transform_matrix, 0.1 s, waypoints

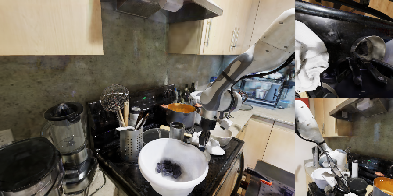R 414 -9 68, -2 19 -98, -11 98 19, 3. Camera 192 677 548, 64 -71 -31, -74 -68 3
matrix: -0.994 -0.108 -0.024 0.414 -0.111 0.975 0.191 -0.009 0.003 0.193 -0.981 0.068; gripper: 0.003

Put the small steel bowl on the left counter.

matrix: -0.995 -0.100 -0.020 0.407 -0.102 0.977 0.188 -0.020 0.001 0.189 -0.982 0.081; gripper: 0.000
